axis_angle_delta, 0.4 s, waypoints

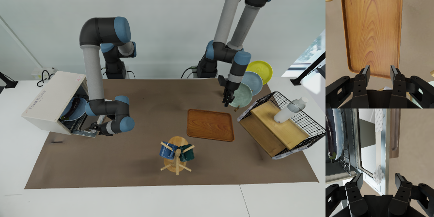R 624 -429 51, -16 -80 -57, 12 56 -82, 60. L 501 380 157, 32 -5 -95, -93 15 -32, 38. Camera 1036 -45 901, -56 3 -83, 4 100 2

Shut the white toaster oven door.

right position: -0.6 -2.6 7.8; rotation: 0.69 0.04 -0.72 0.2; gripper: 6.0
left position: 0.0 0.0 0.0; rotation: -0.01 -0.91 0.41 0.1
